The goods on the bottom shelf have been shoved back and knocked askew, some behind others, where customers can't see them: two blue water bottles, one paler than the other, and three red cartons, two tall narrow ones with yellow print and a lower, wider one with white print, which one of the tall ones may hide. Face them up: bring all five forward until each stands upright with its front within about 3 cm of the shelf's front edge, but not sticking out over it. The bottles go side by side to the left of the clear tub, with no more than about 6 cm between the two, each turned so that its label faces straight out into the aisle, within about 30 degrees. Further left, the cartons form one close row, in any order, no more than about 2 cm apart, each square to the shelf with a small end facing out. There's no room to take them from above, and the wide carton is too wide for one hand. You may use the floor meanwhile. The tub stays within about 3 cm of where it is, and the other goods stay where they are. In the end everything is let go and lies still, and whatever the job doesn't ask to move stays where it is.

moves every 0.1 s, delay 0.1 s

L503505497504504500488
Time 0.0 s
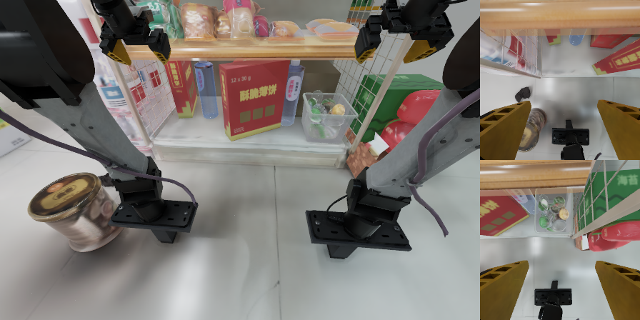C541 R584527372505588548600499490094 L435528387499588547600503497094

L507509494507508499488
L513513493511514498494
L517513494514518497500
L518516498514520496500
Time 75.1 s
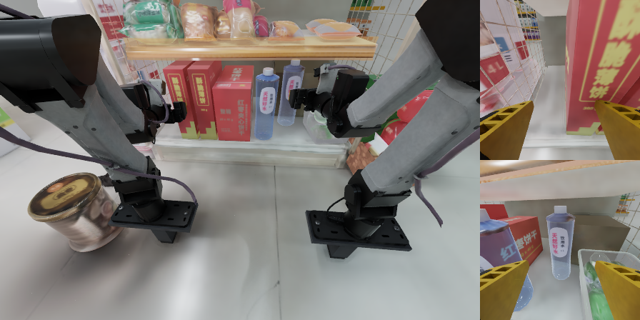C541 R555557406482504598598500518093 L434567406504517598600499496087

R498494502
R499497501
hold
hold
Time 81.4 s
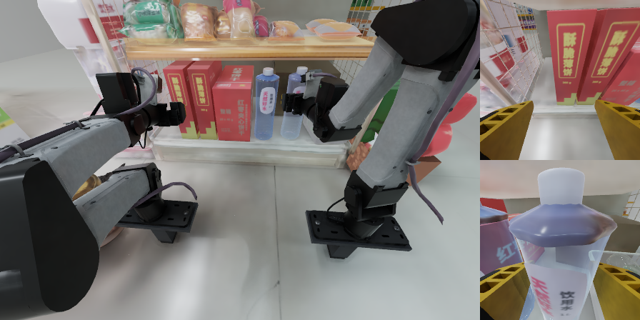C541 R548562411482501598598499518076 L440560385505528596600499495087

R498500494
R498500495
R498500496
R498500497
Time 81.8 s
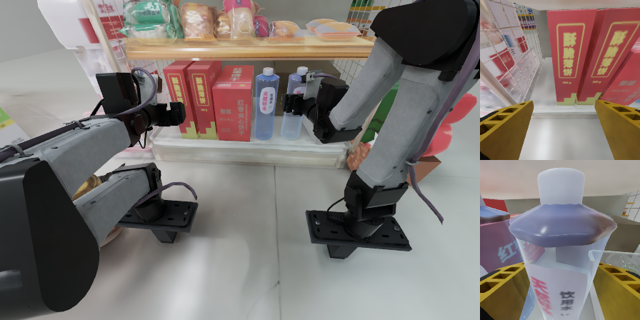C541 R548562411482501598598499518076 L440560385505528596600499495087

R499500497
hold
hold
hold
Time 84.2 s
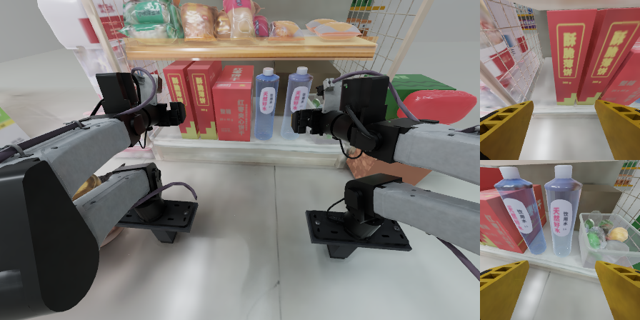C541 R552565375487532594599499513093 L440560385505528596600499495087

R505479506504503501500
R505483505503503501500
R503492503
R502499502
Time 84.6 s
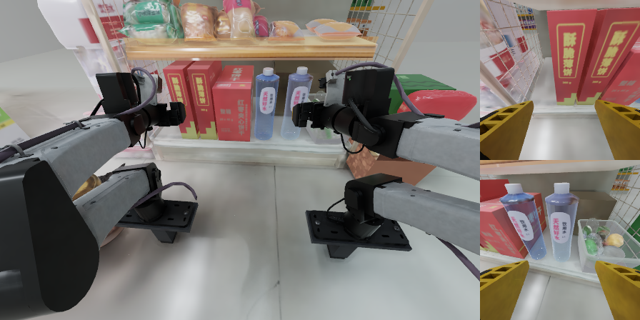C541 R552559376488528595599500512093 L440560385505528596600499495087

R502502501
hold
hold
hold
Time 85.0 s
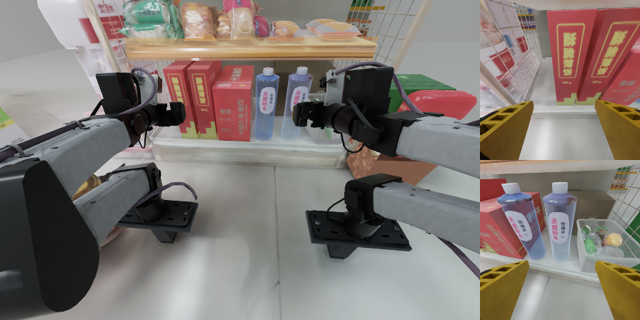C541 R553560376489529595599500511093 L440560385505528596600499495087

hold
hold
hold
hold
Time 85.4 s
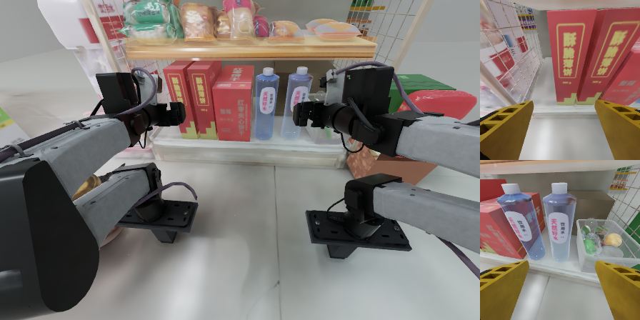C541 R553560376489529595599500511093 L440560385505528596600499495087

hold
hold
hold
hold
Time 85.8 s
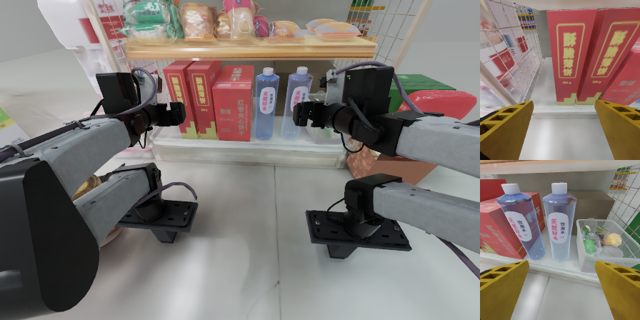C541 R553560376489529595599500511093 L440560385505528596600499495087

hold
hold
hold
hold
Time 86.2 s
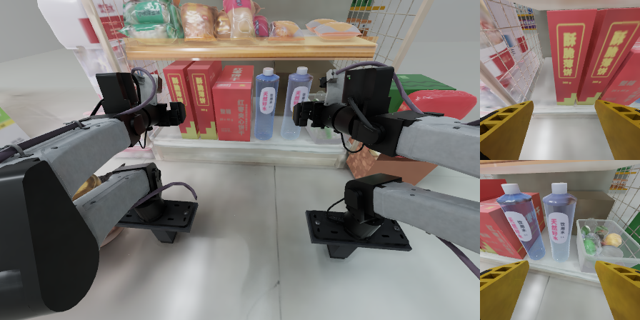C541 R553560376489529595599500511093 L440560385505528596600499495087

done
